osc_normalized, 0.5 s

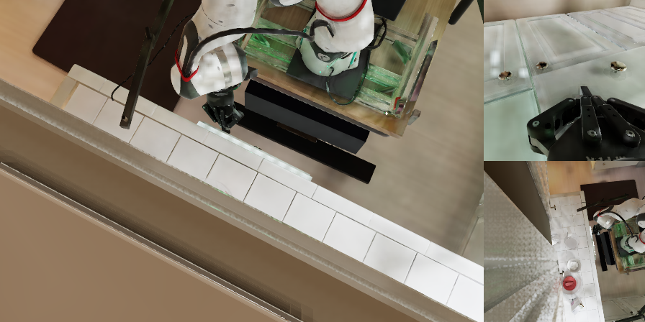R 306 -176 -112, 47 32 -83, 7 92 39, 0. Camera 707 41 1516, -20 -9 -98, -39 92 0

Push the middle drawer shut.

[0.089, -0.007, -0.029, -0.006, -0.070, -0.022, 1.00]
